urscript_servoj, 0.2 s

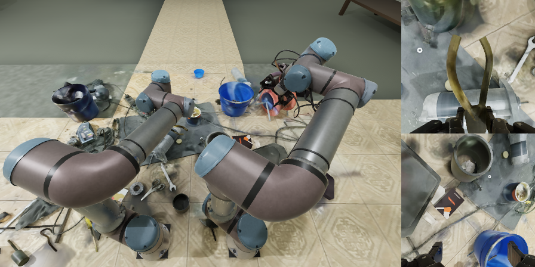R joints 50 -94 87 -89 -67 4, 523 -335 416, 33 22 -92, 60 70 39, 87. L joints 69 -87 101 -102 -88 -79, 513 161 237, -1 4 -100, -86 51 3, 32. Camera -124 -8 948, 63 -1 -77, -1 -100 0
servoj([0.8727, -1.6465, 1.5104, -1.5450, -1.1701, 0.0662]) # right
rq_move(2) # right
servoj([1.2070, -1.5224, 1.7602, -1.7841, -1.5418, -1.3854]) # left
rq_move(163) # left

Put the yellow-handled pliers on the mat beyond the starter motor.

servoj([1.2839, -1.4092, 1.5061, -1.6080, -1.5442, -1.5736]) # left
rq_move(254) # left
